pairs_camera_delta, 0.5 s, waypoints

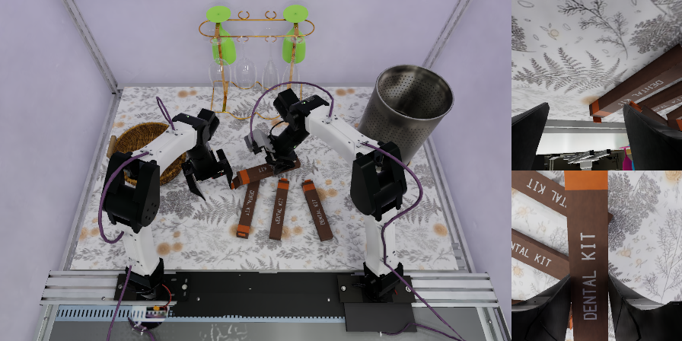R 51 -10 969, -56 58 59, -31 -81 50, 34. L -120 58 980, 17 58 80, 91 -40 10, 80. Camera 943, -1 -50 -86

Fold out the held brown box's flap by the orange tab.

R: position x=-3 y=-22 z=+21 rotation rx=+10.2 ry=+5.0 rz=-4.2 grip=-34 | L: position x=-29 y=-28 z=-58 rotation rx=+13.9 ry=+5.6 rz=+2.8 grip=-12
